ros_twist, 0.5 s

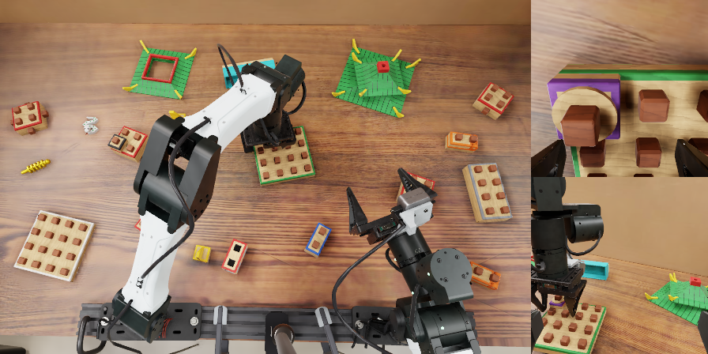R 229 -172 195, 93 36 0, 36 -93 4, 94. L 380 24 31, 0 0 -100, 21 -98 0, 66. Camera -7 14 837, 36 2 -93, 2 -100 -1

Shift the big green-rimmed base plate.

right_twist: {linear: {x: 0.000, y: 0.000, z: 0.000}, angular: {x: 0.00, y: 0.00, z: 0.00}}
right_gripper: {position: 0.094}
left_twist: {linear: {x: 0.001, y: 0.000, z: -0.002}, angular: {x: 0.01, y: 0.01, z: 0.00}}
left_gripper: {position: 0.000}
